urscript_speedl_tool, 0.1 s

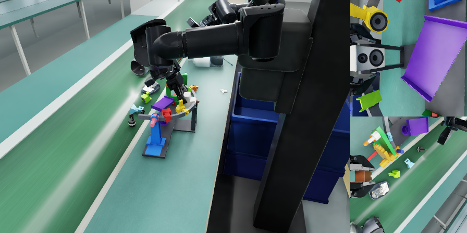R 40 517 1324, -69 71 -12, -48 -33 82, 20. L 47 624 1042, 48 87 -8, 17 0 99, 59. Camera 788, 0 57 82, 100 0 0

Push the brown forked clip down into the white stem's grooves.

speedl(in_tool([0.000, 0.000, 0.000, 0.00, 0.00, 0.00]), a=5) # right
rq_move(234) # right
speedl(in_tool([0.000, 0.000, 0.000, 0.00, 0.00, 0.00]), a=5) # left
rq_move(103) # left
